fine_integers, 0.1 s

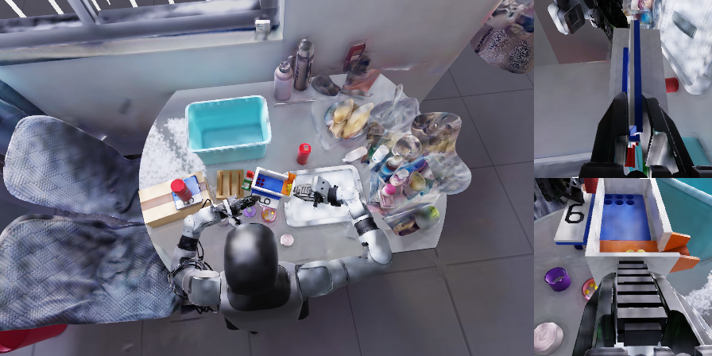R 284 -142 171, 30 89 -35, 94 -33 -2, 22. L 267 -5 179, 31 -94 -12, 3 14 -99, 8. Camera -21 -20 1068, 37 -2 -93, -8 -100 -1
28421,-14172,17122,-17529,-12273,-12050,2204,26668,-458,17947,-2712,21641,-18945,813

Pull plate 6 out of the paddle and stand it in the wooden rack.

28563,-14349,17021,-17631,-12228,-12129,0,25920,-203,17850,-2553,21764,-18929,448
